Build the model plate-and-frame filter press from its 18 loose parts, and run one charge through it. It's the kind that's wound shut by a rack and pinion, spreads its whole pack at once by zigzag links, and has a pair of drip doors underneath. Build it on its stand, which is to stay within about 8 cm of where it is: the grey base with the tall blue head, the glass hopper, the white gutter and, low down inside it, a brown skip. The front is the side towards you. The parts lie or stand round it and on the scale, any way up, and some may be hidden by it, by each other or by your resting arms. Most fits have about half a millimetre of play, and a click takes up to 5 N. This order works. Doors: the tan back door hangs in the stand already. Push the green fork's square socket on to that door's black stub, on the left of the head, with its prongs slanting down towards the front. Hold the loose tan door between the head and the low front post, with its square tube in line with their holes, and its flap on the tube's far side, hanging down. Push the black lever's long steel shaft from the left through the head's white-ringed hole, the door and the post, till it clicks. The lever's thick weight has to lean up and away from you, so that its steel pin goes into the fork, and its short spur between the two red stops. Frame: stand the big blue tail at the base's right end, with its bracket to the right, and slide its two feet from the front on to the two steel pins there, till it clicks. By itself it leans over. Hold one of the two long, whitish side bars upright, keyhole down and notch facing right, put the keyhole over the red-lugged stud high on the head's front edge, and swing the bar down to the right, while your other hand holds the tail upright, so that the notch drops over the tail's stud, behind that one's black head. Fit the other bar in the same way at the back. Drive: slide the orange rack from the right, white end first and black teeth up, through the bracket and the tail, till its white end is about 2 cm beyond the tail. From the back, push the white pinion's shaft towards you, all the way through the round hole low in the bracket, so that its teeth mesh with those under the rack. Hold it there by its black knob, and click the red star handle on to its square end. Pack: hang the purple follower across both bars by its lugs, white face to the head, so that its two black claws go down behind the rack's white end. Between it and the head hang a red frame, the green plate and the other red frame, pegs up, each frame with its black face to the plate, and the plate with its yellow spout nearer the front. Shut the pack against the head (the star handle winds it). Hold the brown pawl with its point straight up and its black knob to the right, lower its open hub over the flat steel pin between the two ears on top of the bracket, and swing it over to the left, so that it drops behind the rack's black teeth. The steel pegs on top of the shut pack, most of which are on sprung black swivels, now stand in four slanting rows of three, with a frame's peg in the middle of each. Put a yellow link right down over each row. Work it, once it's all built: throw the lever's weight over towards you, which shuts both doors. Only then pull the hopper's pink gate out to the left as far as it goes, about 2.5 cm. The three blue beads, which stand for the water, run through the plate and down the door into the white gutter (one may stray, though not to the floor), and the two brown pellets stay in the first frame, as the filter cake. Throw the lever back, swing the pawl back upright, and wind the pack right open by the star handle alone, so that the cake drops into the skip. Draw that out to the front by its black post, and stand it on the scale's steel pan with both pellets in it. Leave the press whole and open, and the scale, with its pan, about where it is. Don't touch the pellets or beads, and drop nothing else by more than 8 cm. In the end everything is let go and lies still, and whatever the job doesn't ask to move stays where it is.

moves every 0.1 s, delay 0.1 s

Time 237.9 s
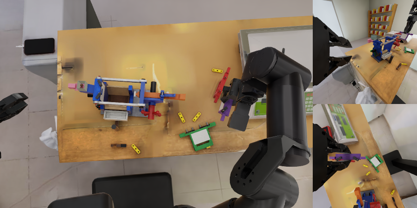C578 R564732304499600504405497532025e557640239 L390724303553557562462582457034e327690185

R458462496501496499490
R456466497501497499490e475477489
R462474497501497498490e478482491
R466479499501497499490
R467482499500497499490
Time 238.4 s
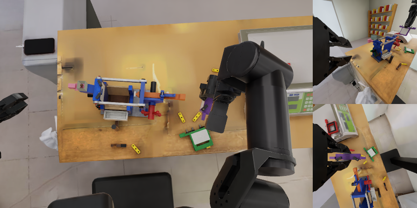C578 R543716303498600506404497527025e546629234 L390724303553557562462582457034e327690185

R481489499
R480491500e492496498
R472489500500498500490e491495498
R464486501501496500490
R479490500
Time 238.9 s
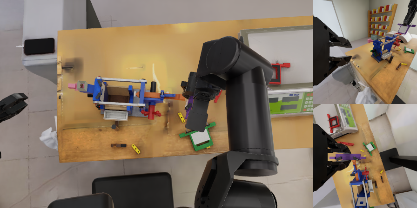C578 R529710303498600506403497524025e538625234 L390724303553557562462582457034e327690185

R479492500500498499490
R472491501499498500490e495500502
R465490502499497499490e495501504
R477495501
R476496501499498500490
